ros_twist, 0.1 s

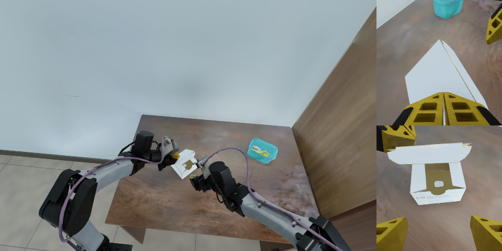R 311 -38 119, 61 52 -60, 65 -76 0, 64. L 371 66 132, 33 -82 -47, -92 -38 2, 0. Camera -46 0 864, 64 3 -77, 8 -100 3

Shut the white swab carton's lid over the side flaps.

right_twist: {linear: {x: -0.004, y: -0.004, z: -0.001}, angular: {x: 0.00, y: 0.00, z: 0.00}}
right_gripper: {position: 0.063}
left_twist: {linear: {x: -0.037, y: -0.033, z: -0.087}, angular: {x: 0.04, y: 0.03, z: -0.02}}
left_gripper: {position: 0.000}
